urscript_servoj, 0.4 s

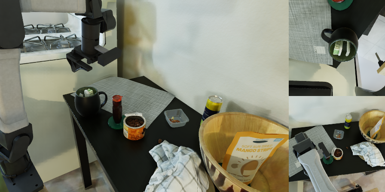R joints 15 100 95 -79 -14 90, 303 168 222, 4 27 -96, -96 -26 -11, 74. Camera 1 -464 503, 62 59 -52, 71 -70 6
servoj([0.2571, 1.7394, 1.6531, -1.3806, -0.2521, 1.5644])
rq_move(0)

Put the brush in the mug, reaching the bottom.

halt
